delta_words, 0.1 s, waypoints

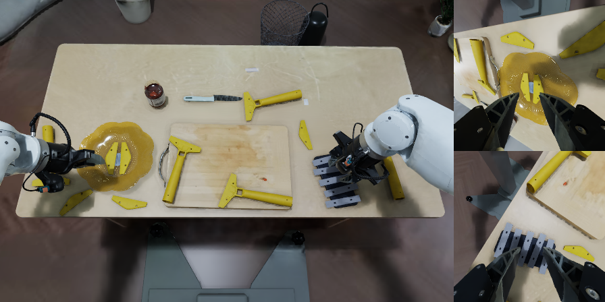R 307 759 256, -19 98 -6, -55 -5 83, 37. L -332 769 278, 43 88 22, -90 44 1, 34. Camera 851, 2 93 38, 100 -2 0

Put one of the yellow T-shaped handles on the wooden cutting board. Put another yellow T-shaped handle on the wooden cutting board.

R right 50 down 3 away 14 tipaway 3 ccw 12 tipright 4 open 1 L left 52 down 5 away 3 ccw 1 open 1
